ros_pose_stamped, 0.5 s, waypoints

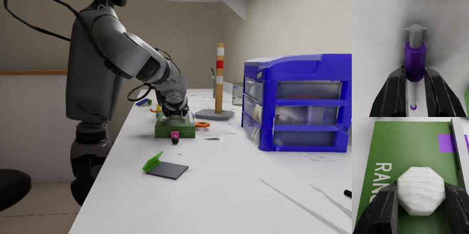R 196 -25 48, 14 81 -58, 99 -16 0, 38. L 198 451 14, -5 18 -98, -97 -23 0, 14. Camera 85 -795 208, 14 97 -21, 99 -14 0
right_pose: {position: {x: 0.1955, y: -0.0247, z: 0.0484}, orientation: {x: -0.676, y: -0.575, z: -0.352, w: 0.296}}
right_gripper: {position: 0.0379}
left_pose: {position: {x: 0.1983, y: 0.4506, z: 0.0142}, orientation: {x: -0.780, y: 0.618, z: 0.075, w: 0.057}}
left_gripper: {position: 0.0141}

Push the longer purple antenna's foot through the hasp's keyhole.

right_pose: {position: {x: 0.1954, y: -0.0247, z: 0.0485}, orientation: {x: -0.676, y: -0.575, z: -0.352, w: 0.296}}
right_gripper: {position: 0.0000}
left_pose: {position: {x: 0.1990, y: 0.4467, z: 0.0402}, orientation: {x: -0.762, y: 0.641, z: 0.076, w: 0.052}}
left_gripper: {position: 0.0000}
